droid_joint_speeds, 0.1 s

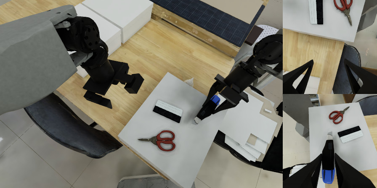R joints -36 -46 58 103 1 -3 85, 417 -95 155, -39 42 -82, 75 66 -2, 35. L joints 43 58 -62 -106 -7 12 78, 471 200 169, -15 -26 -95, -87 48 0, 88. Camera 277 169 578, 42 -10 -90, -8 -99 8

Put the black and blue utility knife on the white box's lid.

[0.15, 0.03, 0.08, 0.07, 0.13, -0.06, -0.18, 1.00, 0.00, 0.00, 0.00, 0.00, 0.00, 0.00, 0.00, 0.02]
